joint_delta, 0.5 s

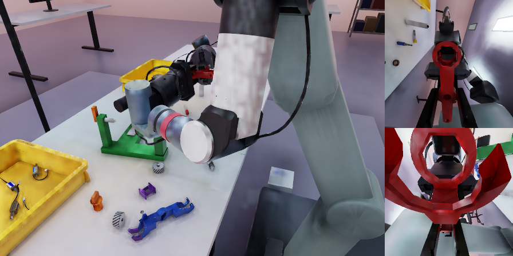R joints -33 -58 46 -95 -153 69 -109, 191 -62 242, -31 95 3, -17 -2 -98, 20. L joints -22 19 -16 -97 108 76 82, 217 -53 237, -19 -98 4, 16 1 99, 32. Camera -87 676 538, 33 -77 -54, -92 -39 -1

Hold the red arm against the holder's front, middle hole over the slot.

R500500500500500500500480 L500500500500500500500512
